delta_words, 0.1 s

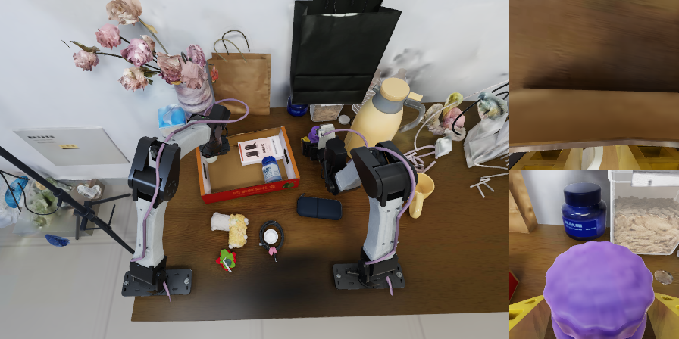R 205 860 611, -15 31 94, 99 0 16, 71. L -164 897 581, -7 96 29, 97 0 25, 23. Camera 919, -2 87 49, 100 2 0

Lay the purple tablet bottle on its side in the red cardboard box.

R left 1 up 2 away 1 tipaway 1 close 6 L left 4 down 9 near 6 tipnear 1 open 1
